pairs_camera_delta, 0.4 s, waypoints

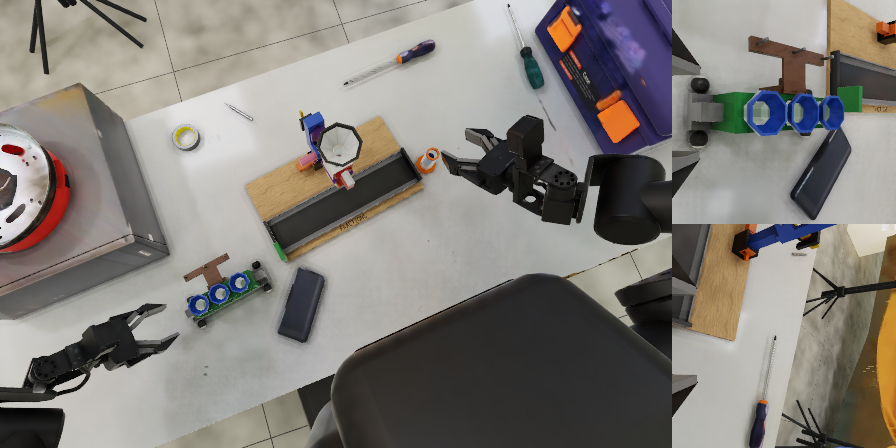R 236 -151 743, -57 -51 64, 74 -66 13, 59. L -347 203 783, 62 -20 76, 49 86 -17, 56. Camera 893, 0 -19 -98

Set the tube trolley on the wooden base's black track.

R: position x=+0 y=+0 z=+0 grip=+1 | L: position x=+53 y=-18 z=+64 grip=+1
